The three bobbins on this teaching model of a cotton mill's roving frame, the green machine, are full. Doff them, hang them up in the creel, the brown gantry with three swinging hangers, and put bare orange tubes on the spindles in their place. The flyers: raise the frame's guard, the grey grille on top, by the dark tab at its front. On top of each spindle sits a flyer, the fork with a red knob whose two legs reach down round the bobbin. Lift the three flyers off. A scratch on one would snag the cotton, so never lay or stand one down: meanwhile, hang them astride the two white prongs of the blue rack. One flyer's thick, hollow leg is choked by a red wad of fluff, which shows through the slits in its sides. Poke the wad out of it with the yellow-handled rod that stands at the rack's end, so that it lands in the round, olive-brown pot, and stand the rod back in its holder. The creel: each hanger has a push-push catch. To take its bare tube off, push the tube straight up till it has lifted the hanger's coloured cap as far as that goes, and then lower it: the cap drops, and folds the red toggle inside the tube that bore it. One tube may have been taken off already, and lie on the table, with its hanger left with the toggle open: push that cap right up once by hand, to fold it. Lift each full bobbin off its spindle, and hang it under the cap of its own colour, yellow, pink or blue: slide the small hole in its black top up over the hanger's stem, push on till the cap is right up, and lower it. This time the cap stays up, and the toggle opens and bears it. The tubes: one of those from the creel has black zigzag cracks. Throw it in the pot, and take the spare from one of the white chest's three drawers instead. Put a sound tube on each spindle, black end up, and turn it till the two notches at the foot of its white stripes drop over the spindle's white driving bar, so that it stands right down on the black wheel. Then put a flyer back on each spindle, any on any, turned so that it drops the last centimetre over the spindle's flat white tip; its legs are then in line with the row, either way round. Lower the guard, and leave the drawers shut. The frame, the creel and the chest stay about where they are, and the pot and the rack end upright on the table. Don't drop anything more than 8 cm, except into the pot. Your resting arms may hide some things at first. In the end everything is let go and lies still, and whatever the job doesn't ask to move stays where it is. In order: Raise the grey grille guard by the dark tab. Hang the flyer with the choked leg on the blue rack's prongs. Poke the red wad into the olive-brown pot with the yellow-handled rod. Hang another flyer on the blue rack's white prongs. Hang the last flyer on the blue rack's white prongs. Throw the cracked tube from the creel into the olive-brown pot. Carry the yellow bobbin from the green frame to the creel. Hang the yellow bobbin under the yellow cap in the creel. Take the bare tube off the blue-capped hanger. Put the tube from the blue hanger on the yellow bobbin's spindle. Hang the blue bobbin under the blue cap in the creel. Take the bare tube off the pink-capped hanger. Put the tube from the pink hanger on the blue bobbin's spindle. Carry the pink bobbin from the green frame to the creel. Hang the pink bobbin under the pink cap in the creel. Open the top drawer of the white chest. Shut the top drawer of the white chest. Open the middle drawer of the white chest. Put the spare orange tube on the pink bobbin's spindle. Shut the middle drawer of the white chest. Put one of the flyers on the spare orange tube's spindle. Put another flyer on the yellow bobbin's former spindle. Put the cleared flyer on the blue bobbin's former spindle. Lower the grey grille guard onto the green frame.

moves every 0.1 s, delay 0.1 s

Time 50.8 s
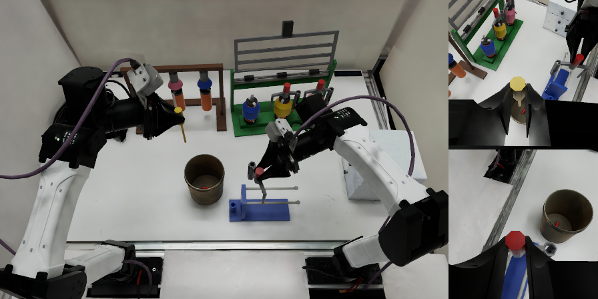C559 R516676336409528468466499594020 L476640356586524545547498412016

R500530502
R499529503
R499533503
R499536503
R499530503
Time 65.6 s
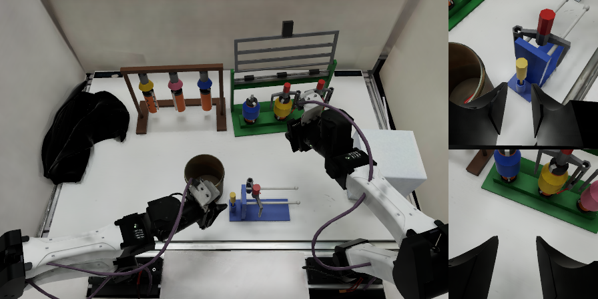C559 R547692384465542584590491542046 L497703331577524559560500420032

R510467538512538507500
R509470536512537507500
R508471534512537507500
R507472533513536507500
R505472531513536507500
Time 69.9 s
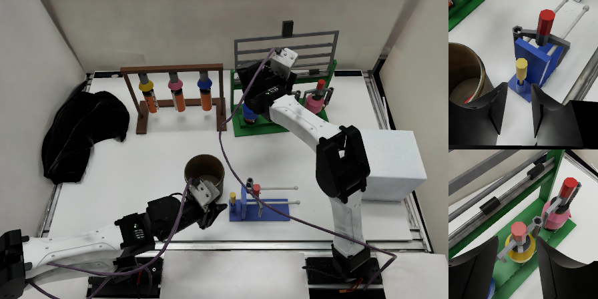C559 R547688423559528576580498440046 L497703331577523559560500420032

R506514513
R503515509499499501500
R503514507
R503517506
R503521505
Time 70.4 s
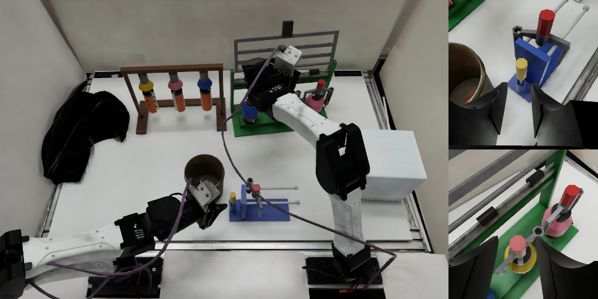C559 R549689425559527576579501439046 L497703331577523559560500420032

R503523504497499500500
R503523503496499500500
R503521502496499499500
R503519502496499499500
R503517501496498500500
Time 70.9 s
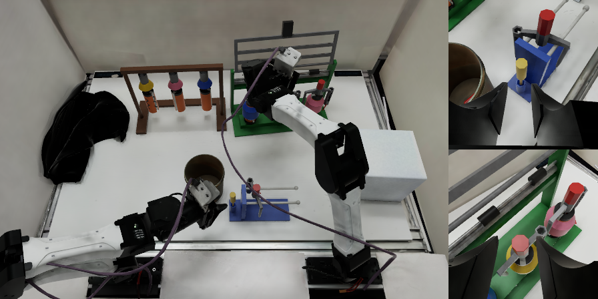C559 R548690426559526577579502439046 L497703331577523559560500420032

R503517501496499499500
R504517501496499499500
R503514501496499499460
R503511501497499499460
R502506501498499500467
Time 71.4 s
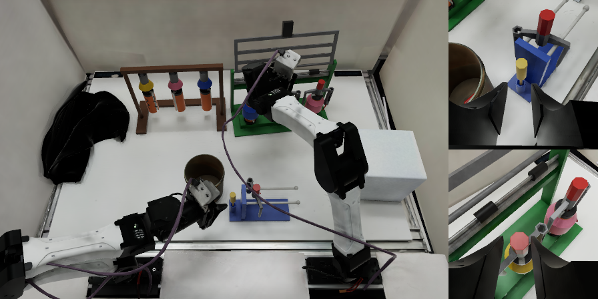C559 R549693426559527576579499439020 L497703331577523559560500420032

R498504501499498501482
R498504501499499501481
R499504501499499501482
R499504501
R499504501
R499504501
R499504501
R499504501
R499504501
R499504501
R499504501
R500499500501500501508
R500495500
R501489500503500502500
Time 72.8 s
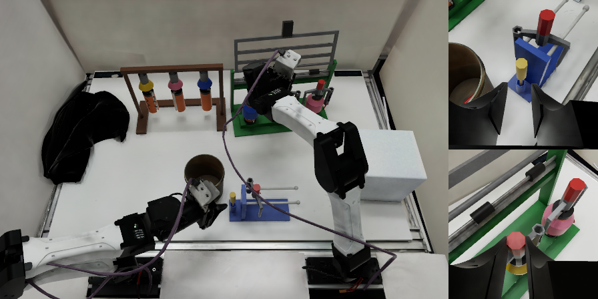C559 R549693426559527576579498439020 L497703331577523559560500420032

R501483500504500502500
R500480500504500502500
R500477500504500502500
R500478500504500502500
R500478500504500502500
R500478500504500502500
R500478500504500502500
R501478500504500502500
R500478500504500502500
R500479500504500502500
R500479500505501502500
R500480500505501502500
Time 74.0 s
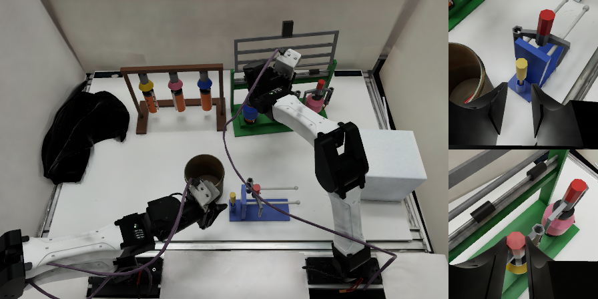C559 R549693426558529576580497440020 L497703331577523559560500420032

R500481500505501502500
R500485500504501502500
R500493500503502501500
hold
R501508499
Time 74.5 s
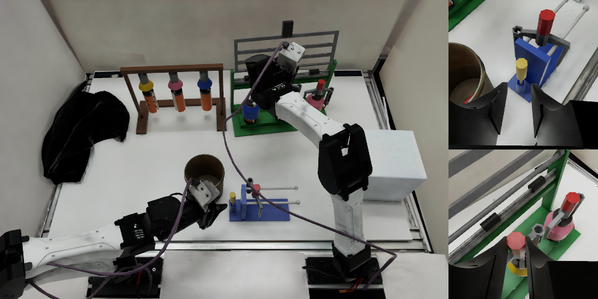C559 R549686427557526578580504440020 L497703331577523559560500420032

R503510499
R503510499498501498500
R503509499498501498500
R502509498498501498500
R502510498498501498500
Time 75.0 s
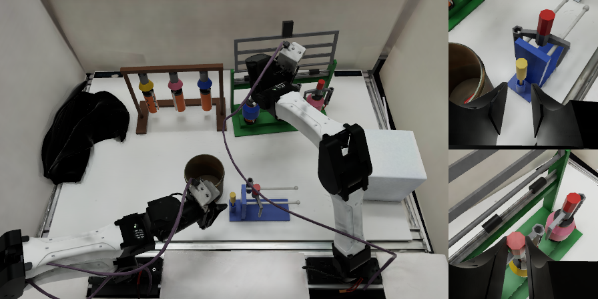C559 R549686427558526578580504440020 L497703331577523559560500420032

R501510498498501498500
R501509499498500498500
R500506500
R500505501
R499503501
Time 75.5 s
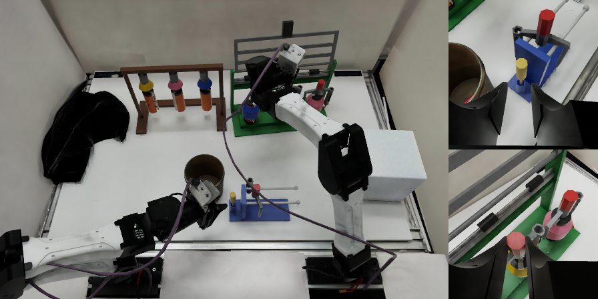C559 R550687426559526577579503439020 L497703331577523559560500420032

R499502501
R499503501
R500502501
R500496500498500499490
R500490500
R500473500
R500458499498500499490
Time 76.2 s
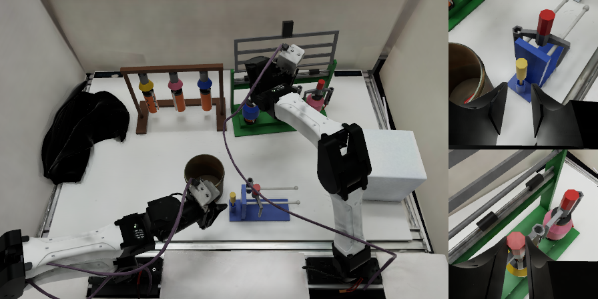C559 R550687426559527576579502439020 L497703331577523559560500420032

R500447498497499499490
R501446496495498498490
R498459491492493496490
R494473486489488494490
R486486477488480494490
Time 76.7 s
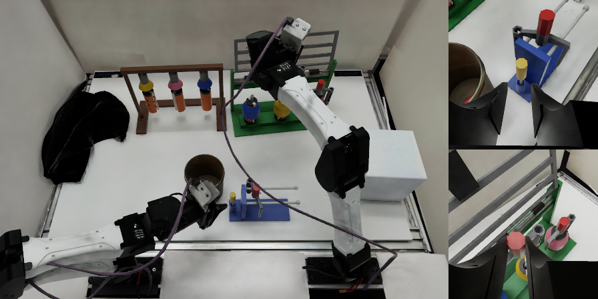C559 R549667427557525578580502440020 L497703331577523559560500420032

R480482469491474497490
R476474461496469501490
R472460459503467506490
R471457460507467508490
R472462461507467508490
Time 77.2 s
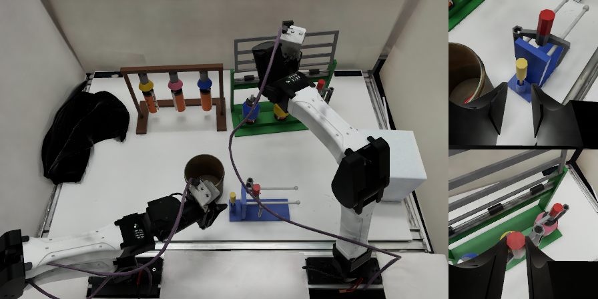C559 R546667414535534587593492465020 L497703331577523559560500420032

R472473462506466507490
R472480461505466506490
R473484459504465506490
R473483457505465506490
R474482455506465506490
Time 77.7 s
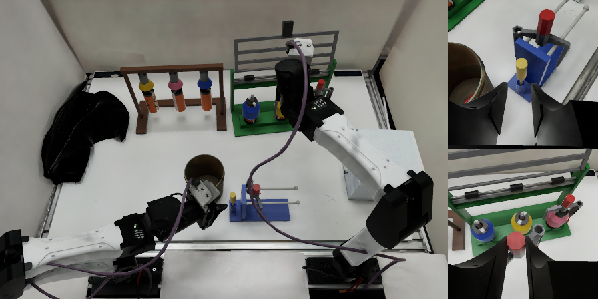C559 R542666399504535594600496498020 L497703331577523559560500420032

R475483453506465506490
R477485452506465505490
R478487452506466505490
R478490451506466505490
R480491450506466505490
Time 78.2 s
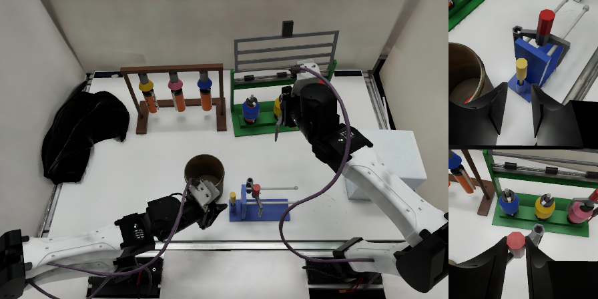C559 R538666382470534589595499532020 L497703331577523559560500420032

R480492449506466504490
R480492448506466504490
R481491461505473504490
R482495459503473503490
R483500456502472502490
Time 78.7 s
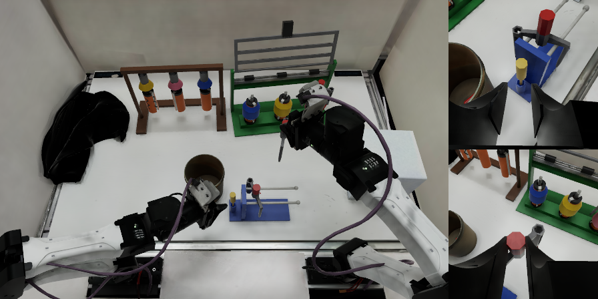C559 R535665367445528579582499557020 L497703331577523559560500420032

R486503462501476501490
R486504456502475502490
R484503454503473502490
R486504461502477502490
R486503460502478502490
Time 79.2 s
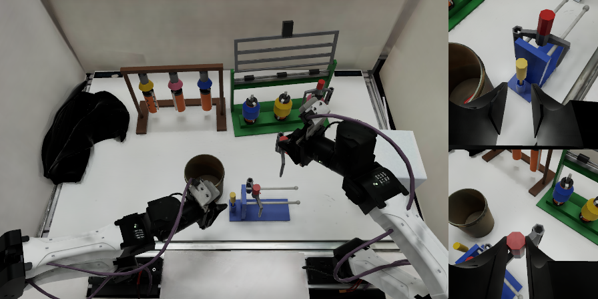C559 R533669355429527565567499574020 L497703331577523559560500420032

R487502463502479502490
R487506463501479502490
R489504469501482502490
R490503472500484502490
R491503475500486502490
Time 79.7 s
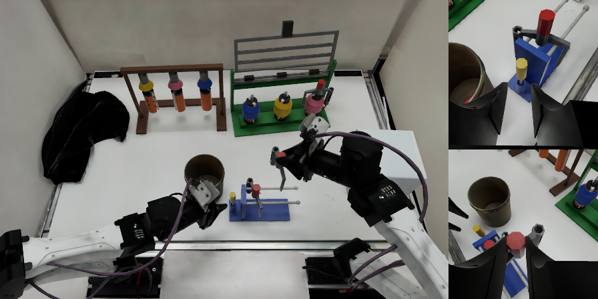C559 R531670346420525554555498583020 L497703331577523559560500420032

R492503476500488502490
R492503478500488501490
R493503479500489501490
R493502482500490501490
R494504482500491502490
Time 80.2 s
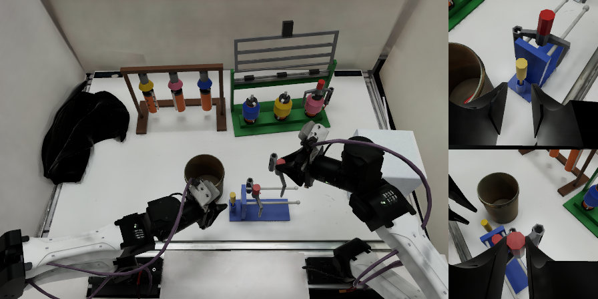C559 R530672343417525550551497586020 L497703331577523559560500420032

R494504481500491502490
R493502482500491502490
R493498485500491502490
R492497487500492502490
R493497487500492502490
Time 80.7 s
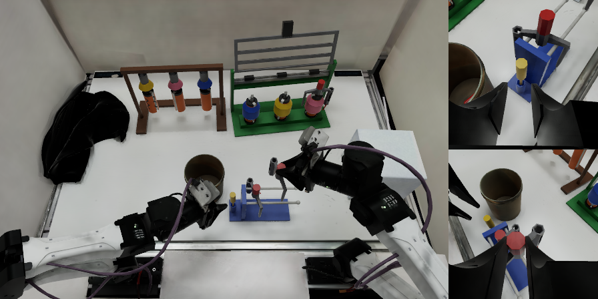C559 R531674341416525549550498587020 L497703331577523559560500420032

R493497488500493502490
R493497488500493502490
R494498489500493501490
R496498492500495501490
R498500495499497501490
